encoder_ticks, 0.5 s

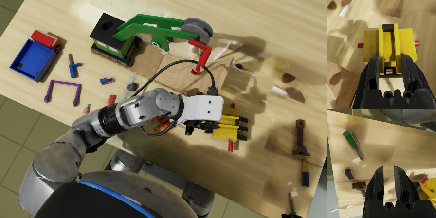R joints -14 -112 77 -8 -95 -2 -34, 123 -321 75, 24 29 -93, -31 93 21, 15. L joints -30 18 -35 -20 -12 61 -34, 257 -77 97, 25 -79 -55, -95 -32 2, 28. Camera 107 -5 712, 19 9 -98, 43 -90 0
1889,776,2922,1958,964,2023,1664,15,1712,2249,1649,1822,1913,2742,1658,28

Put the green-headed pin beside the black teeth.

1916,909,2954,2229,883,2177,1548,14,1745,2225,1638,1838,1941,2732,1712,17
